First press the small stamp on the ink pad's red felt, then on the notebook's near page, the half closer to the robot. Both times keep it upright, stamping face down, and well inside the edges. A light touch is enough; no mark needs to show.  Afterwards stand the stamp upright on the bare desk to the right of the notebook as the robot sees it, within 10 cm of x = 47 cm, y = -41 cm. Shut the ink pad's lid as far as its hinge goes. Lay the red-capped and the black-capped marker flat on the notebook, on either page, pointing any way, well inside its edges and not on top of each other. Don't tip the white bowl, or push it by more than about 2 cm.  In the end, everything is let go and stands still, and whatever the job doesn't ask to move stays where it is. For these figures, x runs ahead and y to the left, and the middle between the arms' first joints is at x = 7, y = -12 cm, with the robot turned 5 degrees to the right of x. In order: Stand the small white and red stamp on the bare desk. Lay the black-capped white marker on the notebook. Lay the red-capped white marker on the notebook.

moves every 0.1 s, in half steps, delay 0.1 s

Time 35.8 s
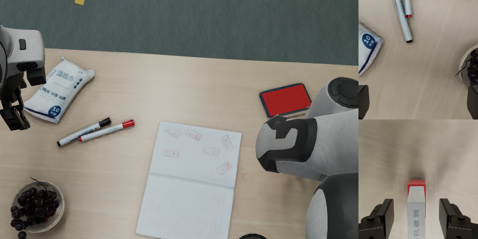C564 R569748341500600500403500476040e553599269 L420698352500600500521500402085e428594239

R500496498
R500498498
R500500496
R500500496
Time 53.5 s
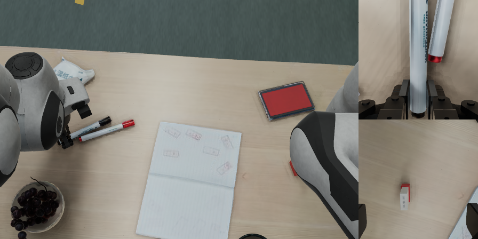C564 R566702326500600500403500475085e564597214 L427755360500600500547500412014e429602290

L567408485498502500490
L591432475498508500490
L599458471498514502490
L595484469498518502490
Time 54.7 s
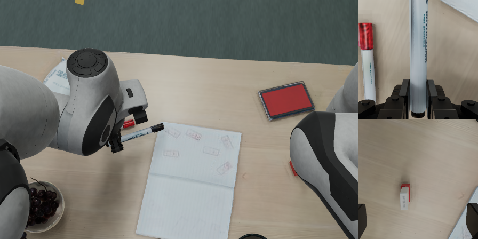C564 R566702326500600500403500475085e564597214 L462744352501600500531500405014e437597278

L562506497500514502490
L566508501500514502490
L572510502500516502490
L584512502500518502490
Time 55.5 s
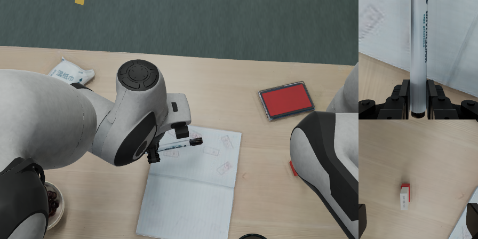C564 R566702326500600500403500475085e564597214 L484744347501600501517501401014e442598278

L568528504496514502490
L550538507496512502490
L535544512498510504490
L523546515498508504490
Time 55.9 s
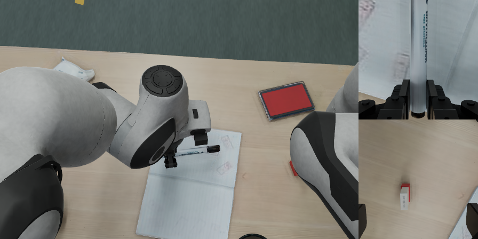C564 R566702326500600500403500475085e564597214 L492746345501600500511500401014e445599282

L521546517500506502490
L519542519
L517536521
L511534521
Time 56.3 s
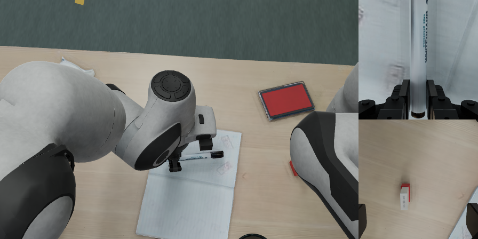C564 R566702326500600500403500475085e564597214 L494750344500600499509499400014e447601285

L509534524
L507534522
L507532522
L507528522
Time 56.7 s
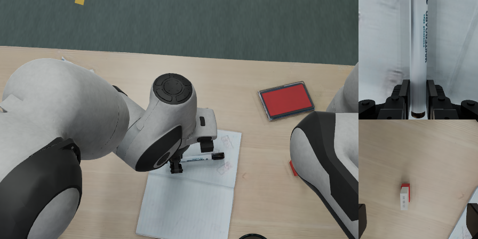C564 R566702326500600500403500475085e564597214 L495753344500600499509499400014e448602287

L507522522
L507518522
L505516522
L505516522
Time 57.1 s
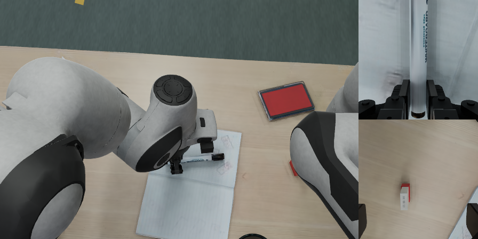C564 R566702326500600500403500475085e564597214 L495753345500600499509499400014e448603288

L505516518
L505514512500502500524
L504508506500502500524
L502502502500502500524
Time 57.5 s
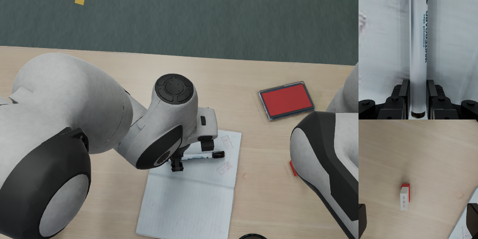C564 R566702326500600500403500475085e564597214 L495756347500600500508500400023e449605291

L500498500500500500515
L498496498500500500506
L498496498
L498496498
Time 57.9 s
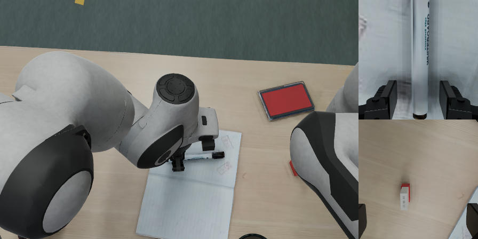C564 R566702326500600500403500475085e564597214 L496756347500600500508500400038e449605291

L498496498
L498496498
L498496498
L498496498
L498496498
L498496498
L498496498
L498496498
L498496498
L496498496
L496498496
L496500494
L496500496
L498500496
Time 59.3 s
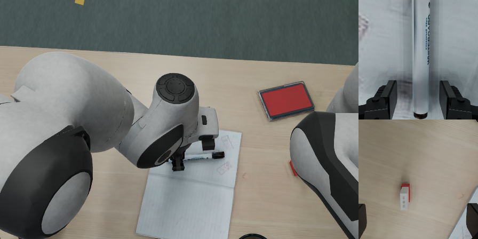C564 R566702326500600500403500475085e564597214 L496756347500600500508500400038e449605291

hold
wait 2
L500470500
L500440500
L474416509500494500500
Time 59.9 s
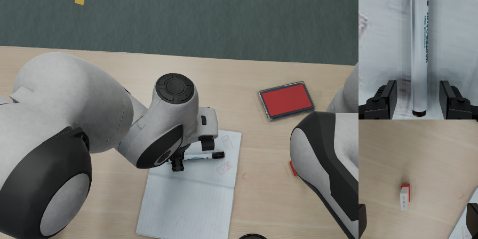C564 R566702326500600500403500475085e564597214 L495754347500600500509500400038e448603288

L449400521500490500500
L421426528500488500500
L406456533500488500500
L405484531498490498500
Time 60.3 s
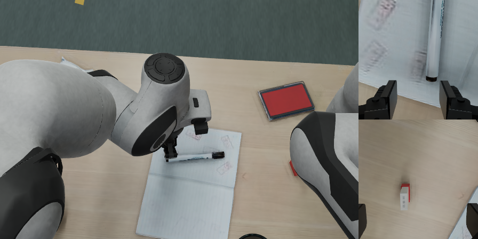C564 R566702326500600500403500475085e564597214 L487741352500600501516501401038e443599281

L407504531496490498505
L412510533496490498505
L416510534498490500500
L418510536498490498500
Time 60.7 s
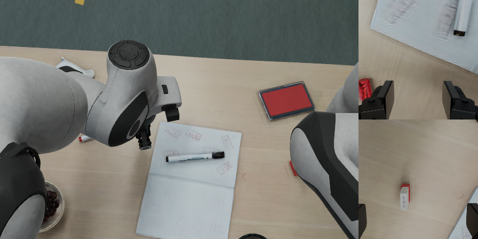C564 R566702326500600500403500475085e564597214 L472741357499600500523501403043e439598280

L420510536498490498500
L426510536500492498500
L444512531500494498500
L459520526500496498500
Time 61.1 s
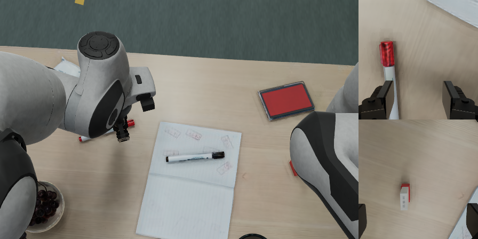C564 R566702326500600500403500475085e564597214 L460741361499600500529500404043e437598281

L471526524500496498500
L477532523
L479534525500498498500
L483532529
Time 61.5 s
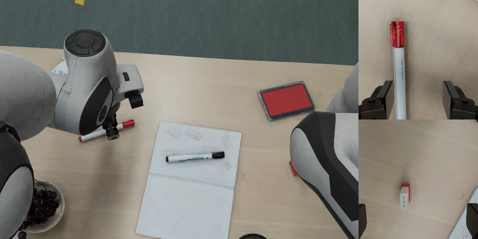C564 R566702326500600500403500475085e564597214 L455743362499600499532500405043e436598282

L486530531502498498500
L488528531
L488528533
L488528531502500498500
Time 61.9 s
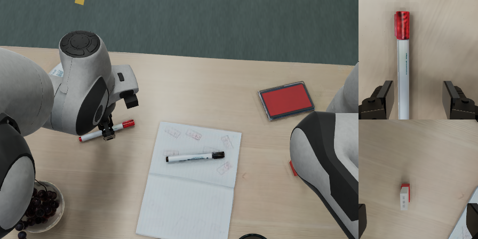C564 R566702326500600500403500475085e564597214 L453745362499600499534499406043e435599284

L490526531
L493522528
L497520528
L501518526
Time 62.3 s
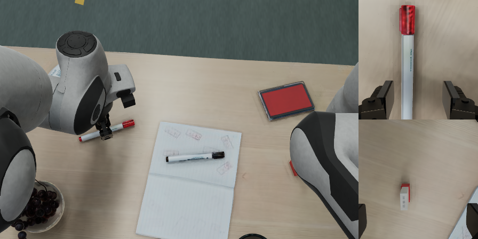C564 R566702326500600500403500475085e564597214 L452746363499600499535499406043e435600286

L501518526
L501516524
L501516524
L501516520
L501512514
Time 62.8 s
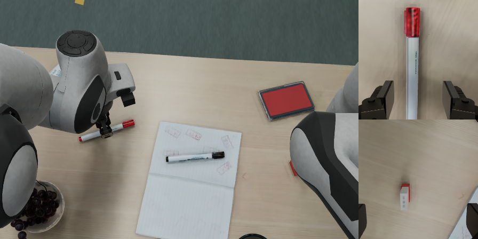C564 R566702326500600500403500475085e564597214 L452747365499600500534500406043e435601287

L500508508
L502502504
hold
L502496498
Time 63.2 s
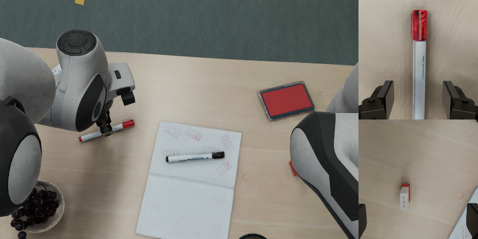C564 R566702326500600500403500475085e564597214 L452749367500600500534500406043e435602290

L502496496
L502496496
L502496496
L502496496
L502496496
L502496496
L502496496
L500510496
L500520496
L500530496
L500536496
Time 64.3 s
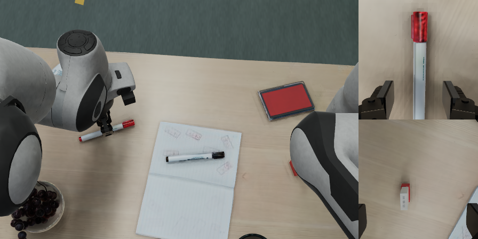C564 R566702326500600500403500475085e564597214 L452749366500600500534500406043e436602290

L500540496
L500536498
L500534498500502500495
L498532500500502500495
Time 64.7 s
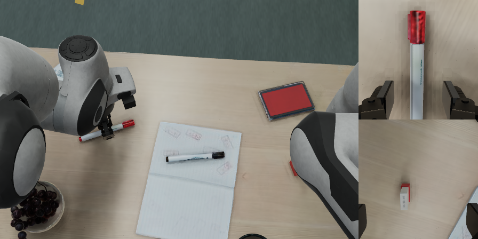C564 R566702326500600500403500475085e564597214 L452753366500600500534500406042e436603293

L498532502
L498528502
L498522502
L498518502
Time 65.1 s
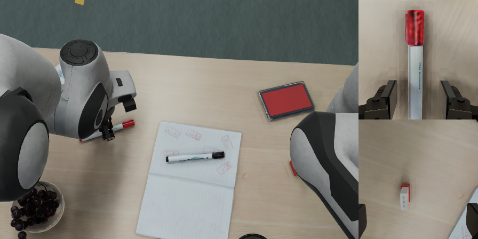C564 R566702326500600500403500475085e564597214 L452755365500600500534500406038e436604294

L498514504
L498512504
L498512504
L498512504
L498510504500500502462
